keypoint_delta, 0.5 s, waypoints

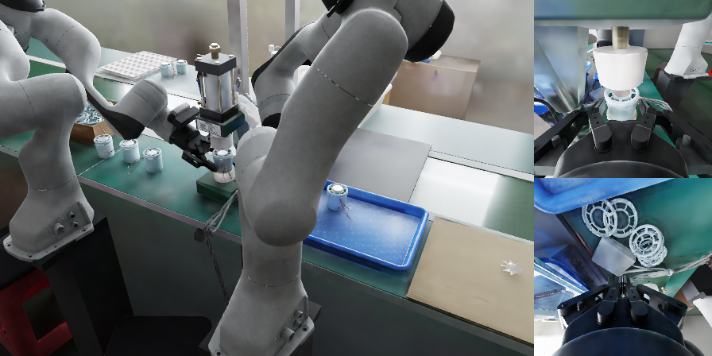R -5 676 1043, -43 82 38, -66 0 -75, 1. L -134 660 1049, 81 37 -45, -48 0 -88, 67. Camera 744, 0 57 82, 100 1 0

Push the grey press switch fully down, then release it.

R499499500498501497504501504 L460497523494501488507501510
